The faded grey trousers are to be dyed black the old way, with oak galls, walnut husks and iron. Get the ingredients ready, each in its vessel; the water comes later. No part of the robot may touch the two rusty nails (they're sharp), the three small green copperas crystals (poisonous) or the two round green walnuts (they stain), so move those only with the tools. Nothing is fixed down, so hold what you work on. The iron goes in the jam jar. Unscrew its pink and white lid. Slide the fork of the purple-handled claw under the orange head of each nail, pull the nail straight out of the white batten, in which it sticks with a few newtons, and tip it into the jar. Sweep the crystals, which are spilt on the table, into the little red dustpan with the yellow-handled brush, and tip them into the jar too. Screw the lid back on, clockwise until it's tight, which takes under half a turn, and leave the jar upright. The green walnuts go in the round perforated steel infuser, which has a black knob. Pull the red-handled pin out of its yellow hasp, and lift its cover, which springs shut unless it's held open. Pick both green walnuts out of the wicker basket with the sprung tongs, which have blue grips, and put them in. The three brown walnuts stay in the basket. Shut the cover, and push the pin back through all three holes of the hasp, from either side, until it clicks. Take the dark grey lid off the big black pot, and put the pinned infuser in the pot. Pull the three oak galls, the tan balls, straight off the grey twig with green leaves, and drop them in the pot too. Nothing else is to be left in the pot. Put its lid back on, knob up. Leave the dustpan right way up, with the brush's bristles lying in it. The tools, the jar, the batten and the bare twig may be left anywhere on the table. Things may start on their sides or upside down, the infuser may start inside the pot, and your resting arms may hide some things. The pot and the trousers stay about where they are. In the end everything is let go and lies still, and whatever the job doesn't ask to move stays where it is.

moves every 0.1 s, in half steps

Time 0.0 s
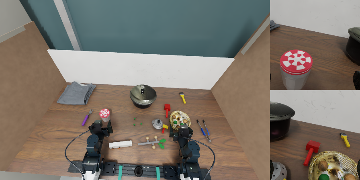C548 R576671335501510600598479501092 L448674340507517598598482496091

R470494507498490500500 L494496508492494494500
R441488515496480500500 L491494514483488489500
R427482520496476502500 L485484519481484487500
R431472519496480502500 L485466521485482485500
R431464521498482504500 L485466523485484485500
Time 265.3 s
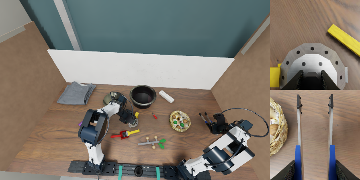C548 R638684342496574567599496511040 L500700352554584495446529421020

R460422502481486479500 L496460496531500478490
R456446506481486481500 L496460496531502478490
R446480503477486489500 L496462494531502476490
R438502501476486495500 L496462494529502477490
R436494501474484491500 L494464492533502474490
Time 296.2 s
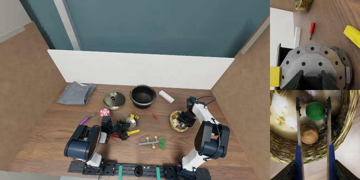C548 R596697343502600497576497435040 L494696342584538540476590465020

hold
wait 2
R496502494
R490502491
R490502493
R492496498
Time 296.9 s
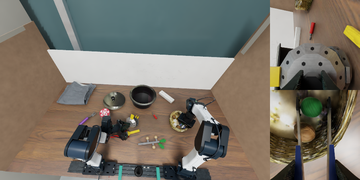C548 R596698341502600495575495435040 L494696342584538540476590465020

R494492504
R494490504
R494490504
R496490504
R496492504
R496492504
R496492504
R498494504
R500496502
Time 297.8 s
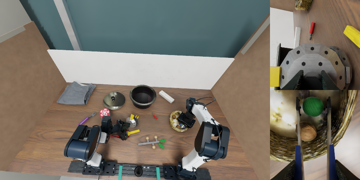C548 R595698341502600496576496435040 L494696342584538540476590465020

hold
hold
hold
R500500500500500500487
R500500500500500500487
R500500500500500500491
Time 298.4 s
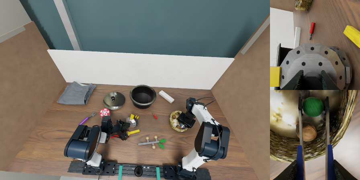C548 R595697341502600496576496435036 L494696342584538540476590465020

R500500500500500500491
R500500500500500500491
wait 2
R500472506502500500490
R503444512504500498490
R506434506511500487490
R508436500519500477490
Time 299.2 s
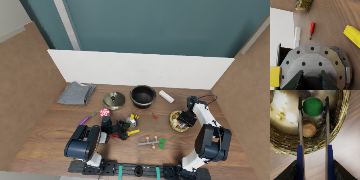C548 R595691341505600500576496435036 L494696342584538540476590465020

R503440486524502467490
R501450474526506463490
R497472482517504477490
R498490492508504492490
R494508500500502502490
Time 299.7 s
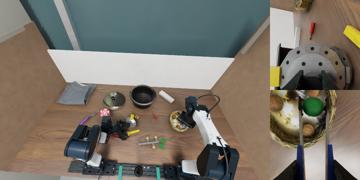C548 R594682339520597515575495434036 L494696342584538540476590465020

R494512500
R494508500
R496506500
R496506502
R494506502
R496506502
R496506502
R496506500
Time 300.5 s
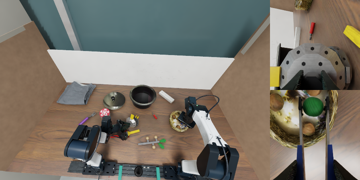C548 R593682339519597515575495434036 L494696342584538540476590465020

R498506500
R498506500
R500504500
R500504500
hold
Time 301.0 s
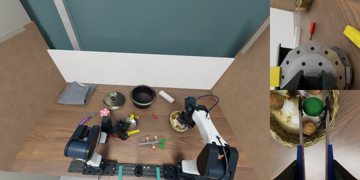C548 R593683339518597514575495434036 L494696342584538540476590465020

hold
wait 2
R482496505504484508490
R464492510511470513490
R451484514517456515490
R445474515523450515490
